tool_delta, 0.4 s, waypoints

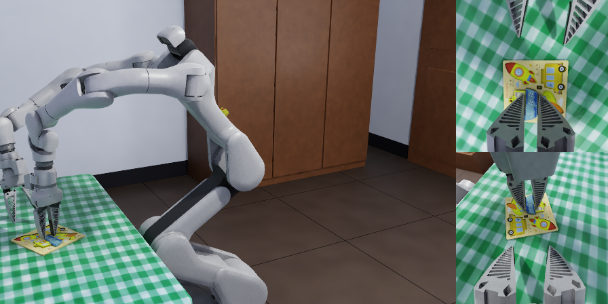R -732 794 1742, 29 91 -30, -71 -1 -71, 88. L -622 812 1637, -4 100 -4, 57 6 82, 33. Base. Camera 839, 0 30 95, 100 0 0

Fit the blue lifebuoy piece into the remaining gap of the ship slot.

R500500500500500500502 L497501482500499500503 B500500500
